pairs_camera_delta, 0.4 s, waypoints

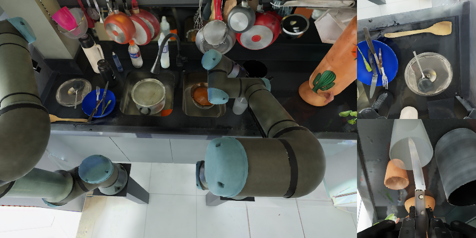R 350 -170 910, 74 16 65, -13 -92 37, 15. L -645 -217 829, 6 25 96, -98 -18 11, 87. Camera 972, -2 -47 -88

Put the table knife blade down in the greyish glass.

R: position x=-5 y=+27 z=+49 rotation rx=-0.1 ry=+0.0 rz=-0.1 grip=-15 | L: position x=+1 y=+0 z=+0 rotation rx=+0.0 ry=+0.0 rz=+0.1
